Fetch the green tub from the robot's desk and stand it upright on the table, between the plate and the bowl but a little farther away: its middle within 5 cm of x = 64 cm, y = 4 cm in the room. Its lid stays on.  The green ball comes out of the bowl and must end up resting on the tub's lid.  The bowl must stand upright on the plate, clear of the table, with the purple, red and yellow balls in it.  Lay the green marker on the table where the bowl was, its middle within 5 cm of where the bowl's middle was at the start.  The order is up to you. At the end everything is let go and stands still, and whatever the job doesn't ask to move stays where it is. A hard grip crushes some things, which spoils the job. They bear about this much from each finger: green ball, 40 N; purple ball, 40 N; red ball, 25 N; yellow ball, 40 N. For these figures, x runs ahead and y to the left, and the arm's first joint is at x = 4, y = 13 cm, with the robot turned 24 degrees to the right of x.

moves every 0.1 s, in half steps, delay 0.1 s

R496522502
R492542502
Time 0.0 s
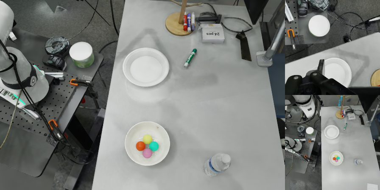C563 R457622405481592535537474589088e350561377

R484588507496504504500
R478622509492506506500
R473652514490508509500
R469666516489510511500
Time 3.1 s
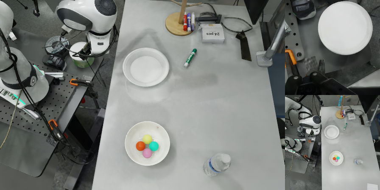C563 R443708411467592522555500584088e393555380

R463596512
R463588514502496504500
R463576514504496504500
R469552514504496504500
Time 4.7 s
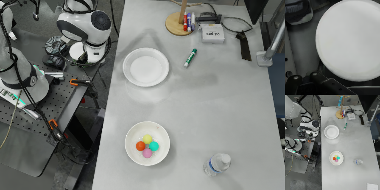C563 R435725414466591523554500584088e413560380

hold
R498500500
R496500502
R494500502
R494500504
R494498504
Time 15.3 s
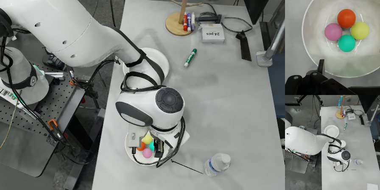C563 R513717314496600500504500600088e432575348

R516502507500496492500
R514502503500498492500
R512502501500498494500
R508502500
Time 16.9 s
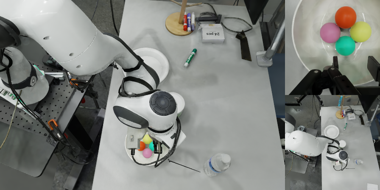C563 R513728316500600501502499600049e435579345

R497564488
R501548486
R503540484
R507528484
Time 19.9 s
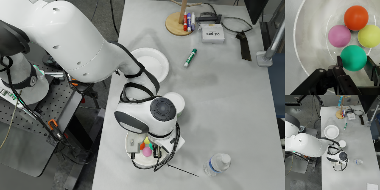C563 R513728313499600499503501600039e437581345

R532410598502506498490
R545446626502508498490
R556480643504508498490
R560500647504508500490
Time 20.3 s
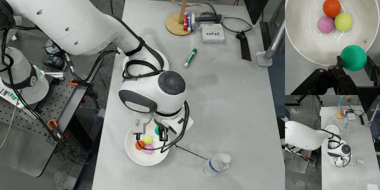C563 R519713326500600498506502600039e431573352

R566508643504510500490
R576508634502510500490
R577526618502508500490
R574546604502508500490
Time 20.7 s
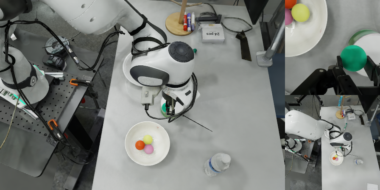C563 R528712351500600499510501599039e435574360

R558564567
R542574538
R533568510
R530558498
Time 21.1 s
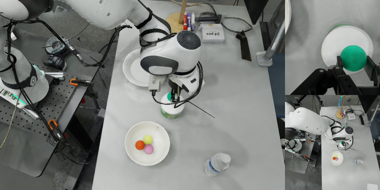C563 R531718360498600499512501599039e440578364

R530540494
R530528494
R528520494500498494490
R526516495500498494490
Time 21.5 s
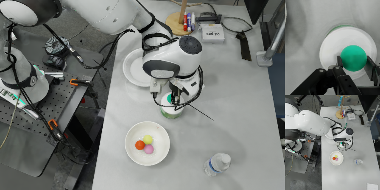C563 R532722360497600500513501599039e442581363

R524516497500498494490
R524516497500498494490
R520516497
R514512497
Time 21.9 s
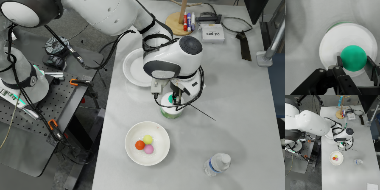C563 R534723360499600499512501599039e443582363

R508508498
R504502498
hold
R498496500
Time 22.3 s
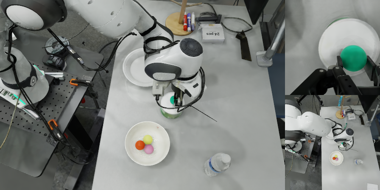C563 R535724360500600499512501599039e445584363

R498496500
R496498500
R496498500
R496498500
R496498500
R496498502
R496498502
R496496502502500500514
R496496502502500500513
R496496502502500500513
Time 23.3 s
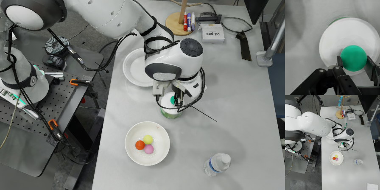C563 R535724359500600499512501599041e445584363

R496496502502500500508
R496476504
R496456504
R492426494
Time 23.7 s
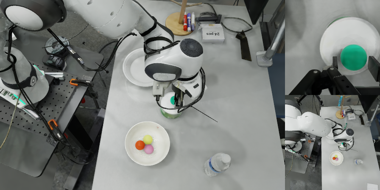C563 R536723359500600499512500599051e444583362

R481402487
R459416454506502504500
R442436427510502503500
R422470396516502505500
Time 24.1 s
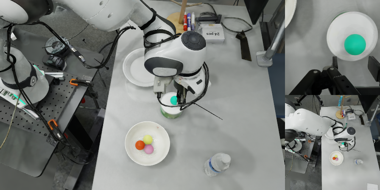C563 R536711353502600500512500599051e438577360

R411494375518502505500
R409506369522500503500
R411510369522500501500
R417508374524500499500
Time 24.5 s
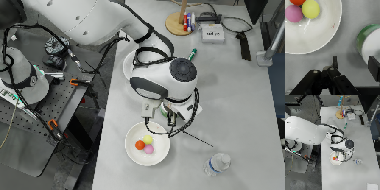C563 R525711334501600507512493599051e432574353

R421506376522500499500
R423504378524500499500
R427504380524500499500
R435506383524500499500
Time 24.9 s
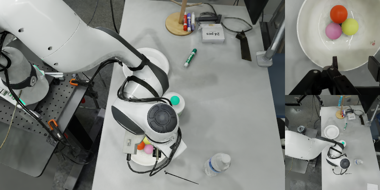C563 R512713311502599516512484598051e427574343

R446508387524500499500
R465508410518500499500
R482512429514500499500
R500512464510500499500
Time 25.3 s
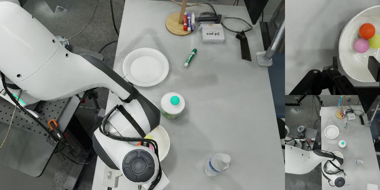C563 R500713293503597523511477597051e423575335

R513510489508500500500
R518506501508502502500
R516504505508502502500
R516504505506502502500
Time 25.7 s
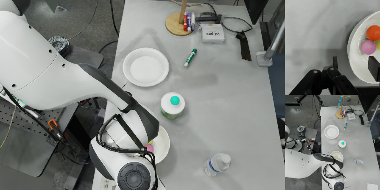C563 R499714290503597525511475596051e423576332

R516504505506502500500
R514506503
R508504500
R502504496
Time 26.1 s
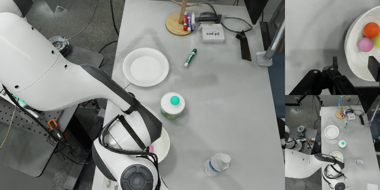C563 R501714291504596527512473596051e424577332

R498502496
R498500496
hold
hold
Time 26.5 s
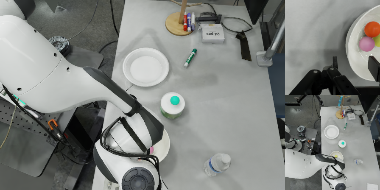C563 R501714290503596527512472595051e424578331

hold
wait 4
R498512506500500500486
R499528510500500500486
R499556518500500500488
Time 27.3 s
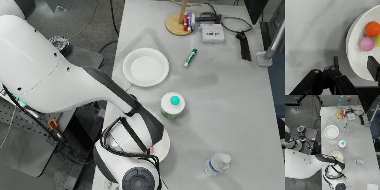C563 R501714291503596527512472595045e425579331

R501582524
R503592522
R505592520
R505572514
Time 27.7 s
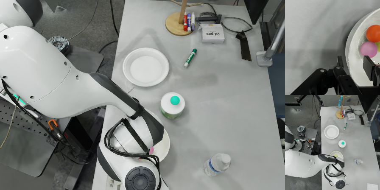C563 R501725294502596529512471595037e428583329

R507554510
R506530504
R508516500
R508508498
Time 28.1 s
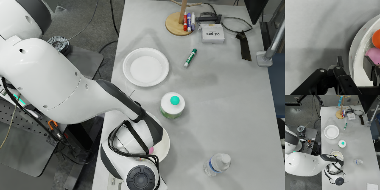C563 R501731296501596529512471595037e431586328

R508504498
R508506498
R508506498
R504506500
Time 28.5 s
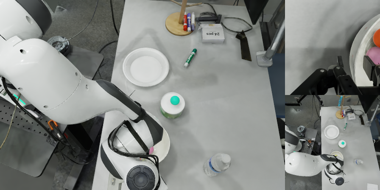C563 R501731295502596528512472595037e431586328

R502506504
R500504506
R498500504
R498498502
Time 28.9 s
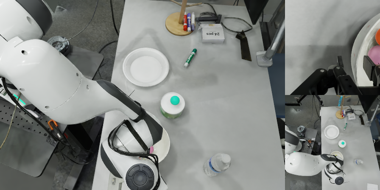C563 R502732296503596527512473595037e431586328

hold
hold
hold
hold
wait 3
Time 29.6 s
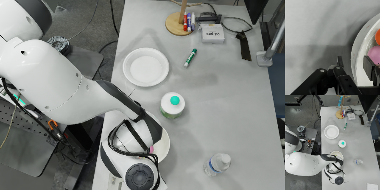C563 R502732296503596527512473595037e431586328

hold
hold
R500498502500500502462
R500498502500500502462
